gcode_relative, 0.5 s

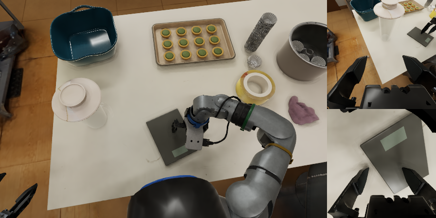R 233 -101 19, -11 21 -97, 29 94 17, 80. L 163 341 193, 71 -40 -58, -48 -88 2, 82. Camera 82 13 652, 37 -8 -92, -22 -98 0

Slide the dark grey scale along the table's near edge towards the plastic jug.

T1 G91 G1 X-3.2 Y15.1 Z5.7 A-0.1 B-0.3 C-0.5 S79.7
